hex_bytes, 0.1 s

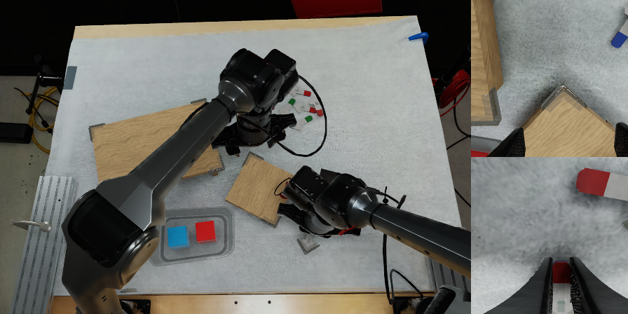R 140 818 157, -1 100 -1, 96 1 -28, 12. L 18 716 297, 1 100 0, 96 -1 29, 60. Camera 837, -2 93 36, 100 2 0

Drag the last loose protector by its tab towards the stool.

7F28058088057E7804FFF800800800800800800655
